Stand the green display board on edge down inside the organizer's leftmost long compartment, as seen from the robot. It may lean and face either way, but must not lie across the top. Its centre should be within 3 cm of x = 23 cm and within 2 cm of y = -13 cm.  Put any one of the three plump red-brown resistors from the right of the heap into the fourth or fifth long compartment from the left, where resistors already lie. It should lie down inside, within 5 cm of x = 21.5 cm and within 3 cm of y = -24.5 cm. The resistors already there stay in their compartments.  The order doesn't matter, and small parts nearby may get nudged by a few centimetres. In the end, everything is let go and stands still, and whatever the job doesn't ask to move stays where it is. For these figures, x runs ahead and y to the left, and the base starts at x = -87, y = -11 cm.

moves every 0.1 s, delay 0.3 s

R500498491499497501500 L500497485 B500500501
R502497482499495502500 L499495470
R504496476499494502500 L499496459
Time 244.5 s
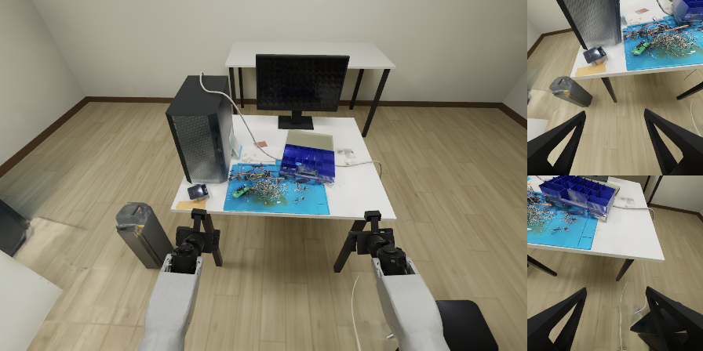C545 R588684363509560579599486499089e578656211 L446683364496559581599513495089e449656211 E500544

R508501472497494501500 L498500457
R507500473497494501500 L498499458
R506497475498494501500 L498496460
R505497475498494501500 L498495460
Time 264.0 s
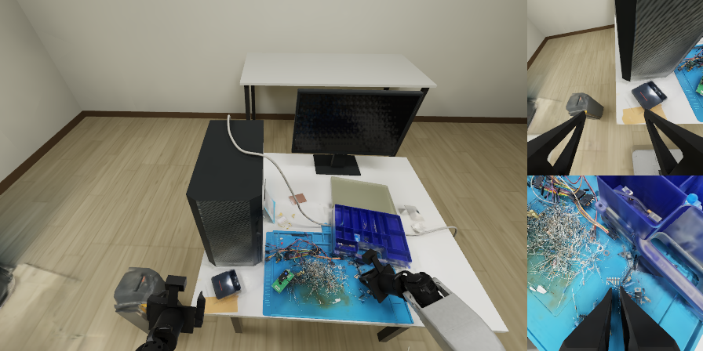C545 R583703331466581547581501558012e623638201 L446670310497559581599513494089e447639158 E500544

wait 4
R501493499
R502487497
R504483492
R506481491
R504488493
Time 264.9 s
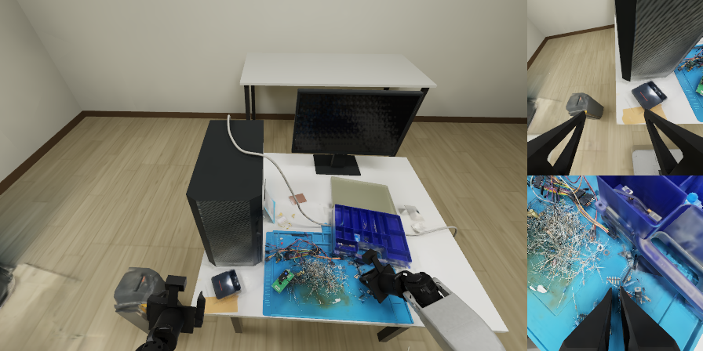C545 R583703331466582546582501558012e624638201 L446670310497559581599513494089e447639158 E500544

R500495496
R497496499
R497496500
R497496500
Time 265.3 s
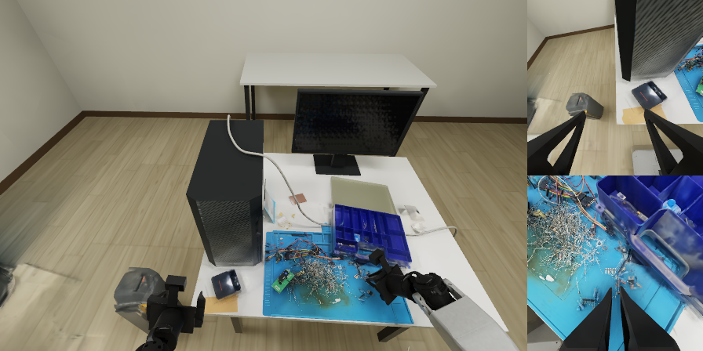C545 R587698329468582547582499557012e626636198 L446670310497559581599513494089e447639158 E500544

R498498500
R498499500
hold
hold
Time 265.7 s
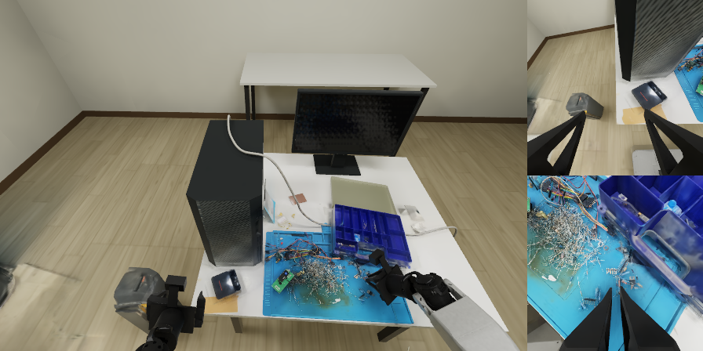C545 R586698328467582547582500558012e627636198 L446670310497559581599513494089e447639158 E500544

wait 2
R500503502
R500506504
R500507505
R501507506
R500505507
R499505506
R499504505
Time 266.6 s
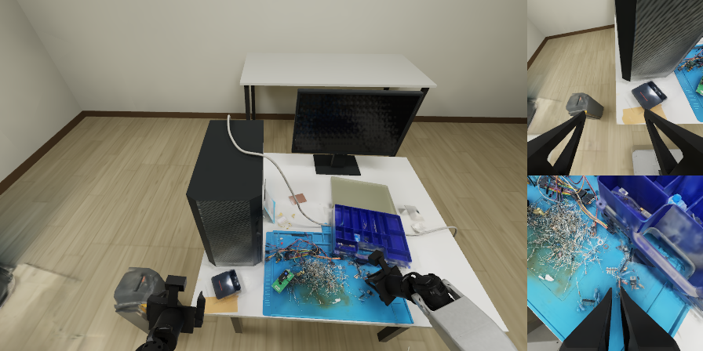C545 R586700329467582546582501558012e626636199 L446670310497559581599513494089e447639158 E500544

R500503503
R500501502
R500500502
hold
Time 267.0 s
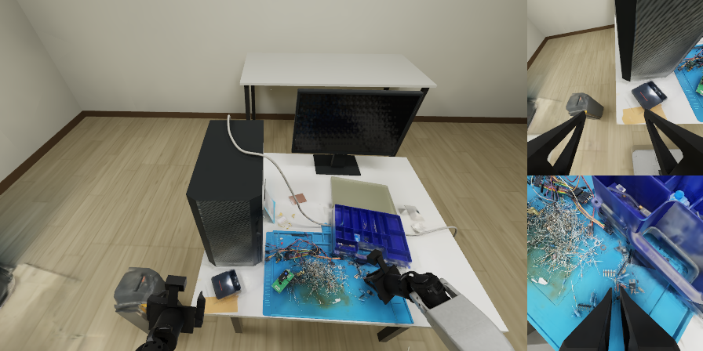C545 R586701330466582546582501558012e626637200 L446670310497559581599513494089e447639158 E500544

hold
hold
hold
hold
hold
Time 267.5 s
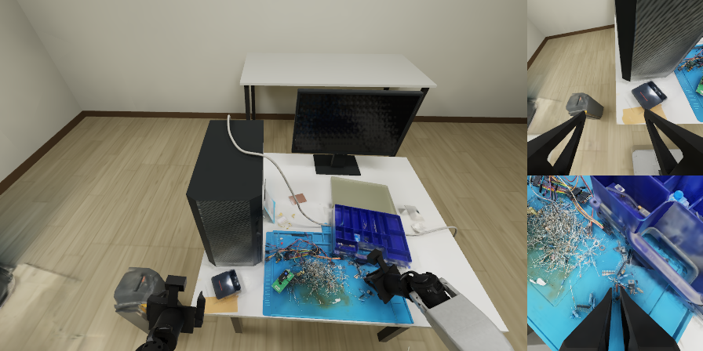C545 R586702330466582546582501558012e625637200 L446670310497559581599513494089e447639158 E500544

R499501502
R497503503
R498505503
R499506501
R501505500
R501503499
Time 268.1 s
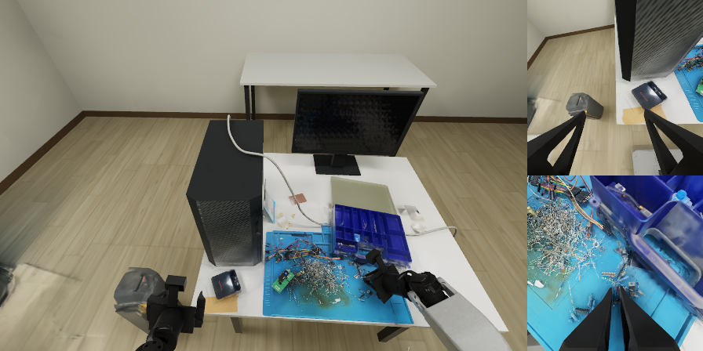C545 R586703331466582546582501558012e625637201 L446670310497559581599513494089e447639158 E500544

R501503499
R501503499
R501503498
R501502498
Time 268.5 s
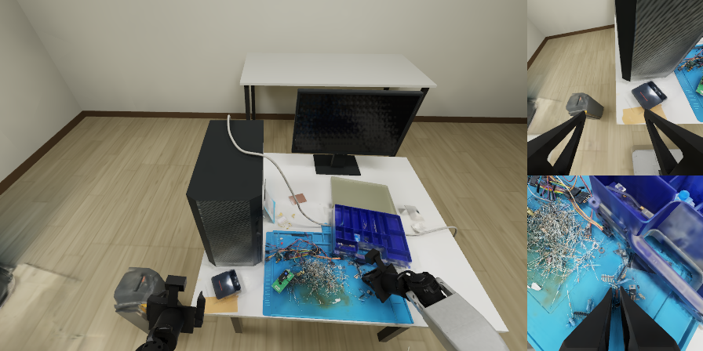C545 R585703332466581547581500558012e624638201 L446670310497559581599513494089e447639158 E500544

R500502499
hold
R500497499
R501493498
R502494497
R503496496
R502499498
R502502500
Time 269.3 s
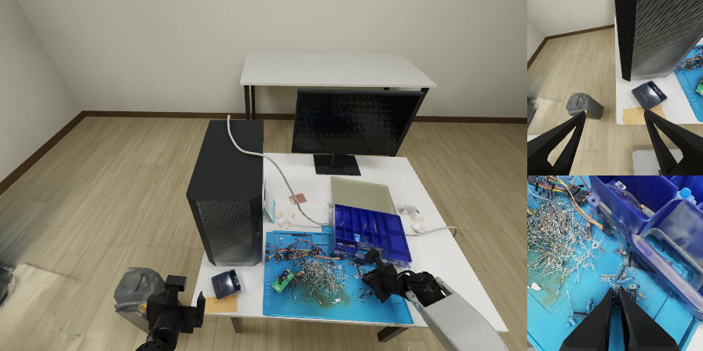C545 R585703331466582546582501558012e624638201 L446670310497559581599513494089e447639158 E500544

R501503501
R502501501
R502501501
R503501501
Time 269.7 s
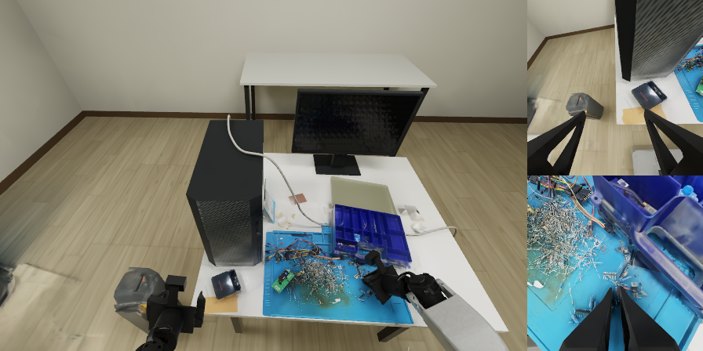C545 R585703331466582546581501558012e624638201 L446670310497559581599513494089e447639158 E500544

R502501501
R503501501
R503501501
R503501501
R503501500
R503501500
R503501501
R503501501
R503501501
R503501501
R503501501501501500493
R503501501501501500493
R504501501
R504500501
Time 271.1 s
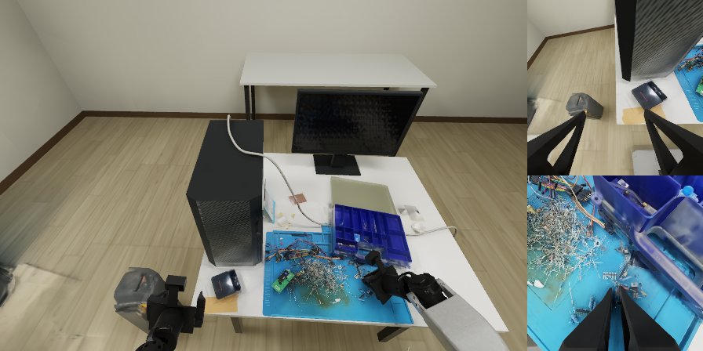C545 R585703330465582546581502558009e624637201 L446670310497559581599513494089e447639158 E500544

R503500500
R502500499
R502500499
R503500499
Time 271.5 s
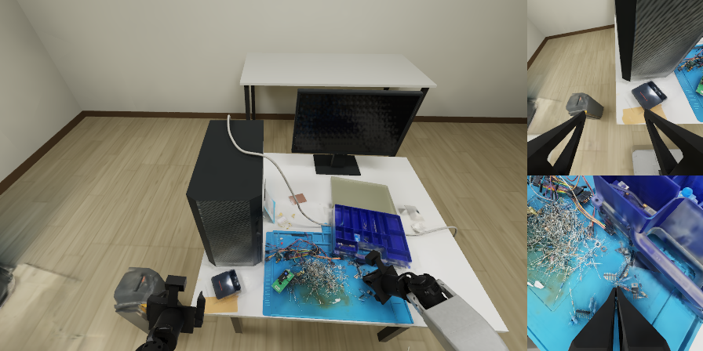C545 R585703331465581547581501558003e624638200 L446670310497559581599513494089e447639158 E500544

R503500499
R502500499
hold
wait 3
R501483501
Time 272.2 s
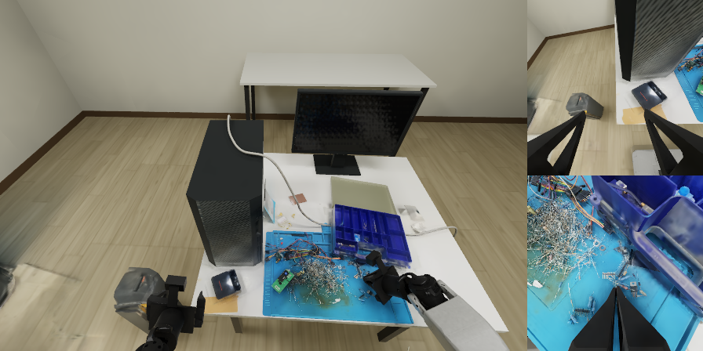C545 R586703331466581548582501558003e624637200 L446670310497559581599513494089e447639158 E500544

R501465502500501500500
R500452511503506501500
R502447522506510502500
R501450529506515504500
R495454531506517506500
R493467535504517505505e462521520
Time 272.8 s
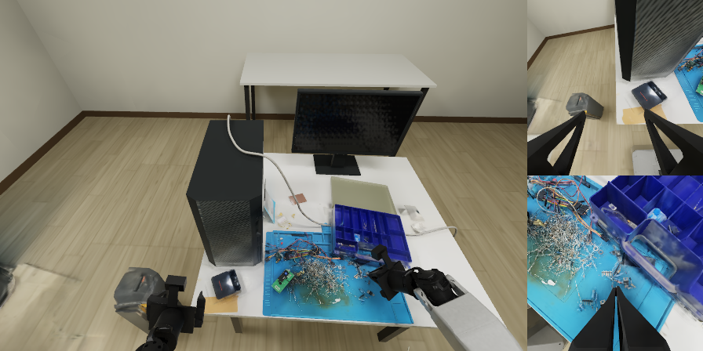C545 R589692332471582550586499552003e624638199 L446670310497559581599513494089e447639158 E500544

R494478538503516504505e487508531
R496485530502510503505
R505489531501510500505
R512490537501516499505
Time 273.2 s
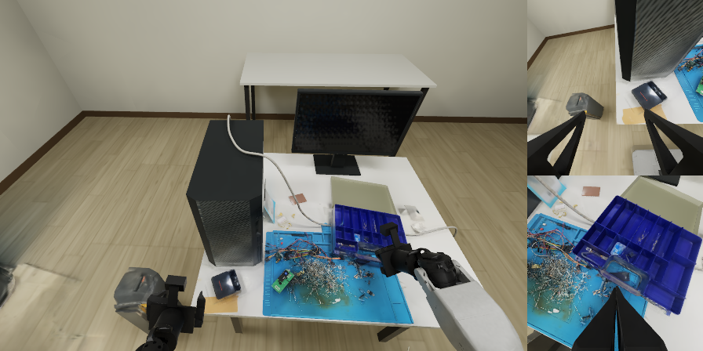C545 R590678343482578560596500529000e614643203 L446670310497559581599513494089e447639158 E500544

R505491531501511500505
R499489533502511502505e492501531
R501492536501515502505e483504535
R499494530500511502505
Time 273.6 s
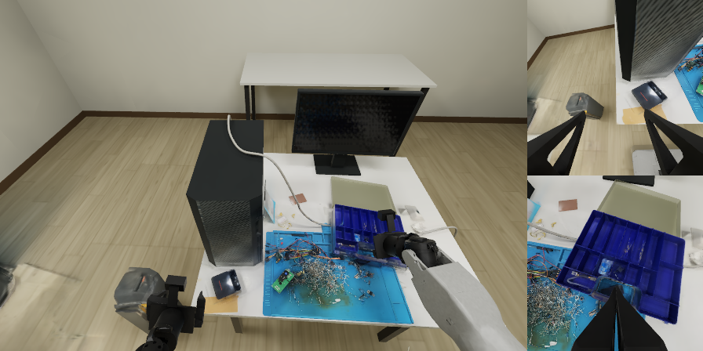C545 R593677354495578562599499510000e615643214 L446670310497559581599513494089e447639158 E500544

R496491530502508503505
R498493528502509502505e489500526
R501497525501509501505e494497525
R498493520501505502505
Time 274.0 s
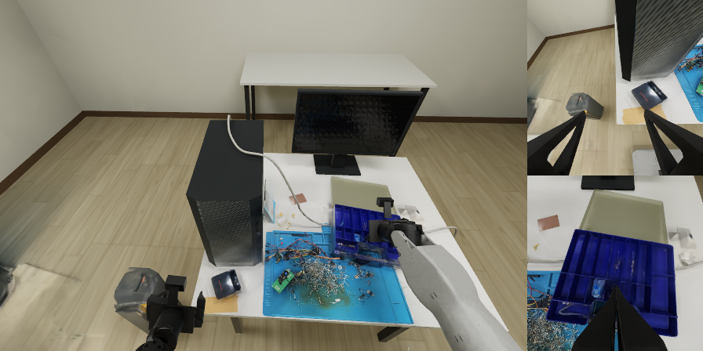C545 R595676365505579561600499494000e610644225 L446670310497559581599513494089e447639158 E500544

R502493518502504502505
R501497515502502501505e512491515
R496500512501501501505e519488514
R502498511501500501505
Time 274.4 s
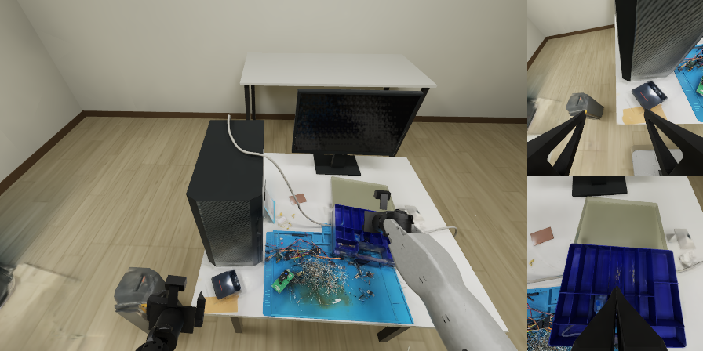C545 R595677371510579560599499485000e607644231 L446670310497559581599513494089e447639158 E500544

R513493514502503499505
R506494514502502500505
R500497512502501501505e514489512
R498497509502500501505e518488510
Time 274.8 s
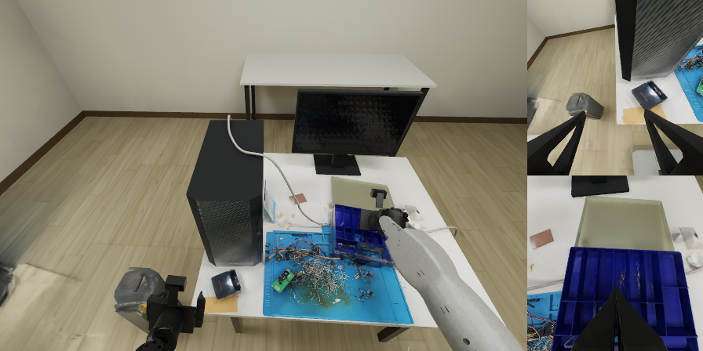C545 R595679374510580559598500482000e611641236 L446670310497559581599513494089e447639158 E500544

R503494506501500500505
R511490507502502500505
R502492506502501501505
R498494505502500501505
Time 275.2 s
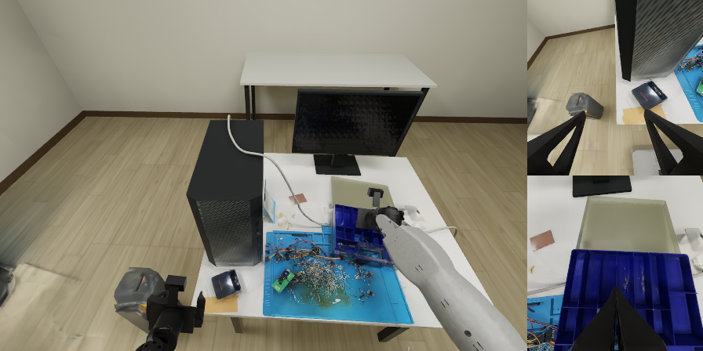C545 R594680376510580559598501482000e614639239 L446670310497559581599513494089e447639158 E500544

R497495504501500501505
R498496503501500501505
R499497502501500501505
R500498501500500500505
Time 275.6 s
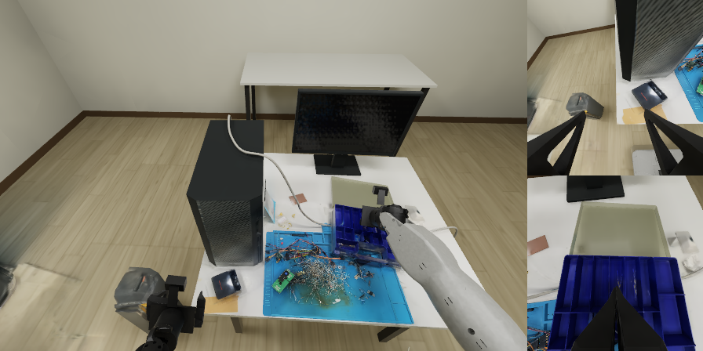C545 R596679377512579560598500481000e614638239 L446670310497559581599513494089e447639158 E500544

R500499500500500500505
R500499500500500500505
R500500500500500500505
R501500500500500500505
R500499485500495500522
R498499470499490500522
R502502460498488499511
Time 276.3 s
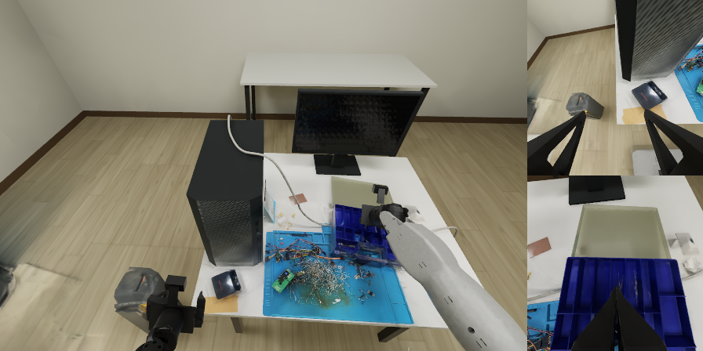C545 R596678378511579561598501481000e615638239 L446670310497559581599513494089e447639158 E500544

R504506457497489498500e549475473
R502504458497489498500e551469476
R503499458499488499500e551466476
R505495458500487499500e549464475
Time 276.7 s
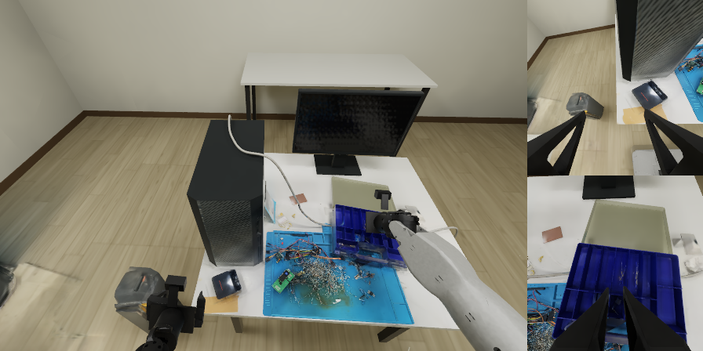C545 R594677368503579561600502493021e624635231 L446670310497559581599513494089e447639158 E500544

R506498456499487498500e546462476
R502503454497487498500e541462478
R501509456497488499500
R504513462499490499500
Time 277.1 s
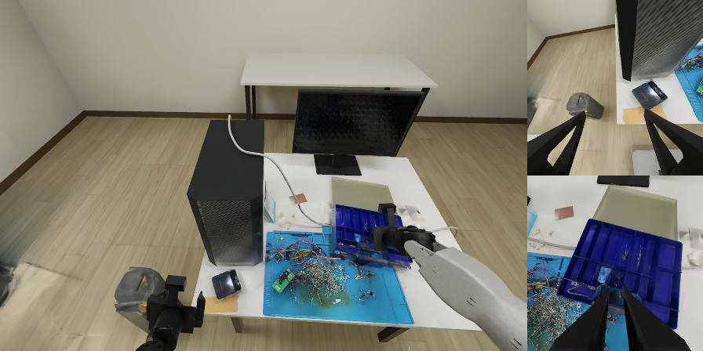C545 R594676355494580560600501508021e640624223 L446670310497559581599513494089e447639158 E500544

R504513471499493498500
R503522479498496499500
R501525488
R501525492
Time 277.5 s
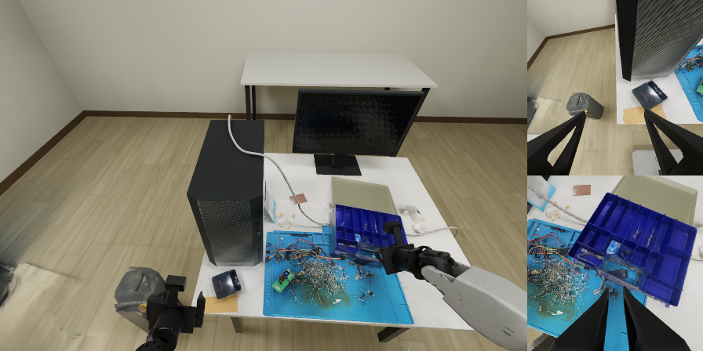C545 R593679339485581557597501524021e652613216 L446670310497559581599513494089e447639158 E500544

R501521493e499502499
R498518495e498502501
R499513500
R501508504
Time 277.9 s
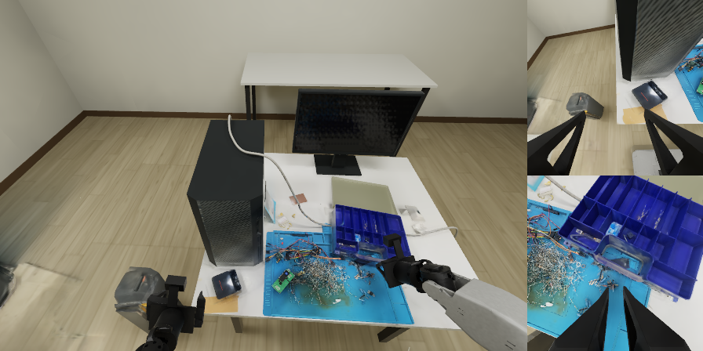C545 R594688334485582556597501526021e653612213 L446670310497559581599513494089e447639158 E500544

R499506504
R498508502
R498509501
R498508501
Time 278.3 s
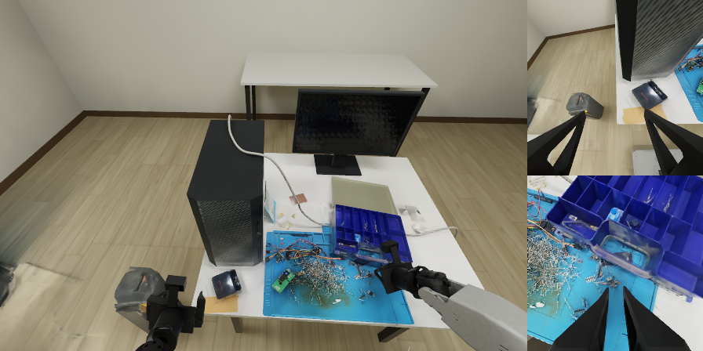C545 R594693333485582555597501526021e652613213 L446670310497559581599513494089e447639158 E500544

R498507501
R498505501
R498502501
R498500501
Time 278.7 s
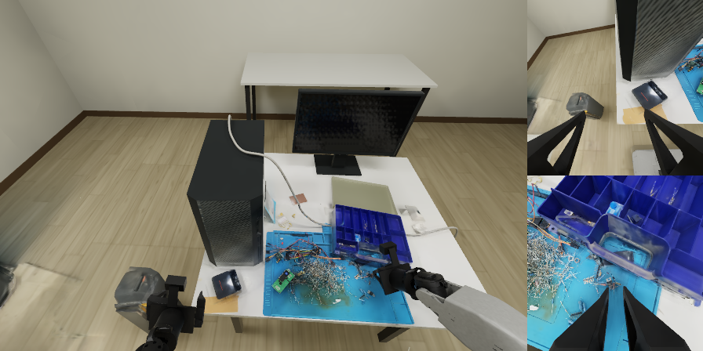C545 R594696334484582555597501526021e651614214 L446670310497559581599513494089e447639158 E500544

R498500501
R498500501
R498501500
hold
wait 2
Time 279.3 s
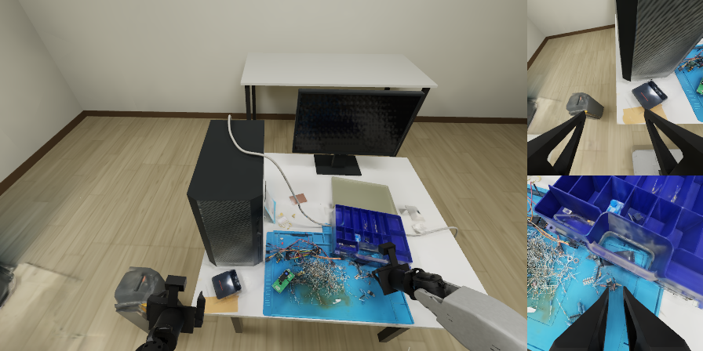C545 R594697334484582555597501526021e651615214 L446670310497559581599513494089e447639158 E500544

hold
R499506500500500500492
R499510501500500500492
R498512501
R497509502
R499503502
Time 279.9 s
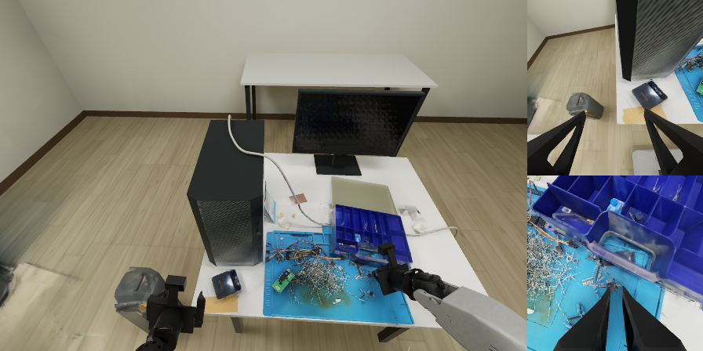C545 R594698334484582555597501526015e650615214 L446670310497559581599513494089e447639158 E500544

R500503501
R500505501
R500507501
R499507500
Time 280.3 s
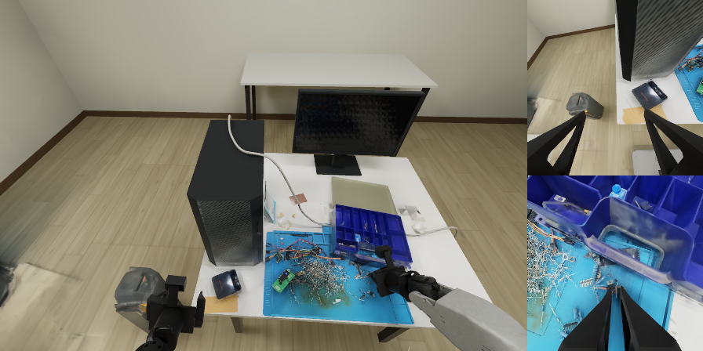C545 R593702334484582555597501526013e648617214 L446670310497559581599513494089e447639158 E500544

R499504500
R499503499
R500503499
R500503499
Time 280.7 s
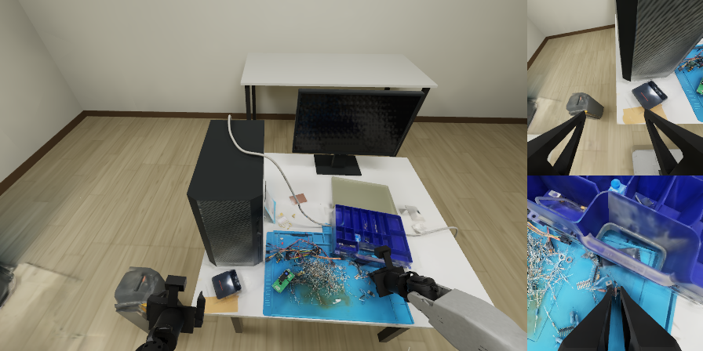C545 R593703335484582555596501526013e648618215 L446670310497559581599513494089e447639158 E500544

R500503498
R500503498
R500503498
R500502499
R501502499
R501502498
R501503498
R501502498
R501502499
R500501499500500499487
R500500499500500499487
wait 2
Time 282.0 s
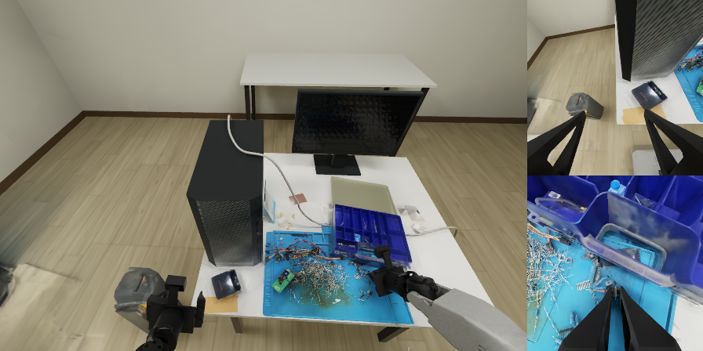C545 R593703335484581556596501526013e648618215 L446670310497559581599513494089e447639158 E500544

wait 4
R501485499
R501471499
R500462502
R505459507502502500497
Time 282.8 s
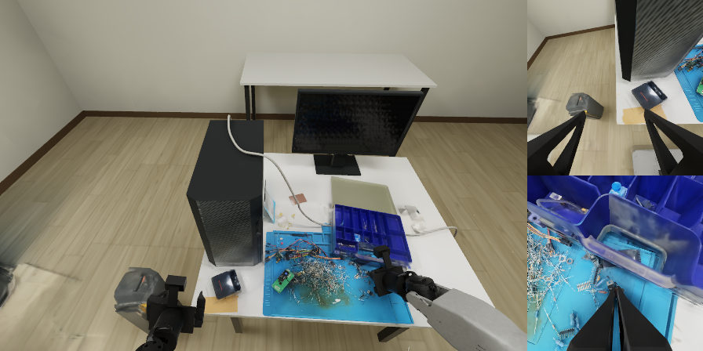C545 R592703335485582556597500526004e648618215 L446670310497559581599513494089e447639158 E500544

R504459514503506500497
R501459517504508501497
R499466524504510502497
R497472529503511502497
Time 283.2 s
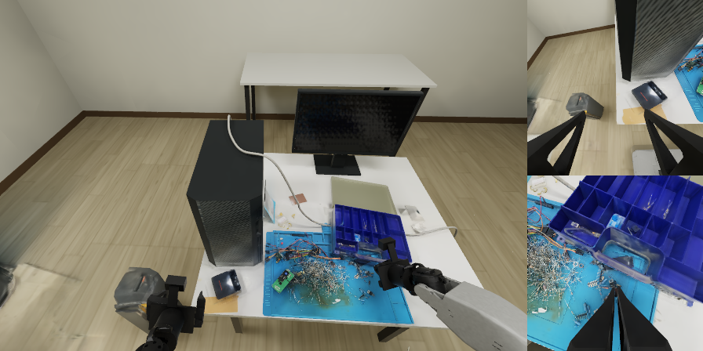C545 R593692335485582556597500525004e651614214 L446670310497559581599513494089e447639158 E500544

R495482535502511502497
R495489539502510502497
R499492536502509502497
R499492536502509502497
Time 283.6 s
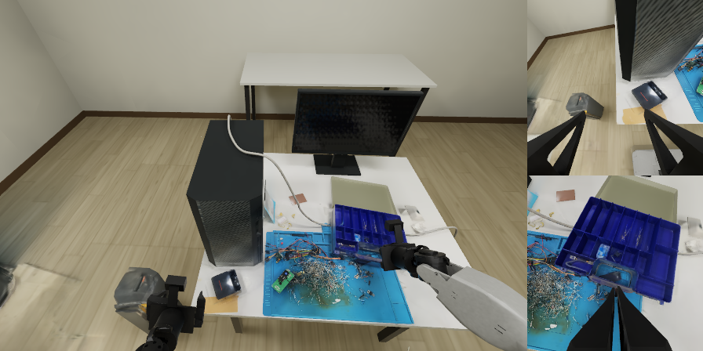C545 R595678345495580560600499509004e648617217 L446670310497559581599513494089e447639158 E500544

R500493538501510501497e479512530
R499494537501510501497e480509531
R498492536502508502497
R500494531502507501497
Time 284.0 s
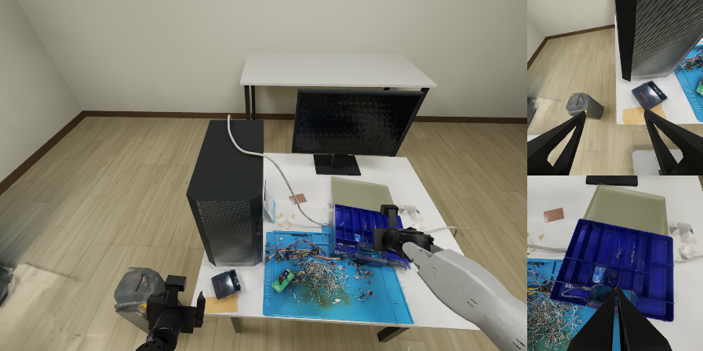C545 R596676358503579561600499496004e639625226 L446670310497559581599513494089e447639158 E500544

R500497525501506501497
R499497521501505501497
R499496514501503501497
R499499511e500496510
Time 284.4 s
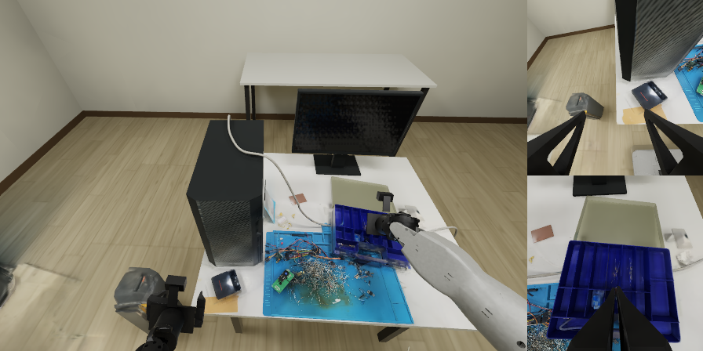C545 R597676369510579560599499485004e632628236 L446670310497559581599513494089e447639158 E500544

R501501510e502495509
R504500511
R507498511
R504498511502502501497
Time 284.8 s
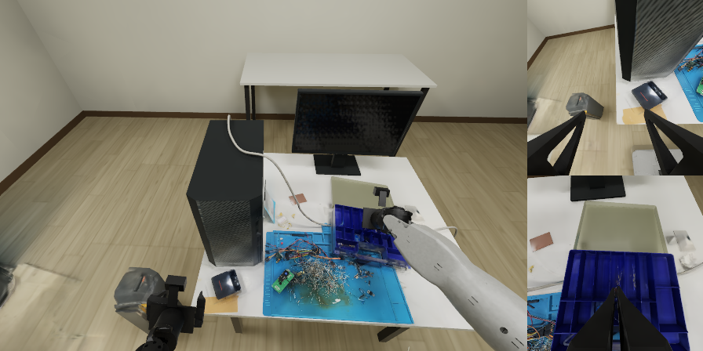C545 R595677374511579560598500483004e629629240 L446670310497559581599513494089e447639158 E500544

R503498511
R501500509
R499499507
R499497505e502496504
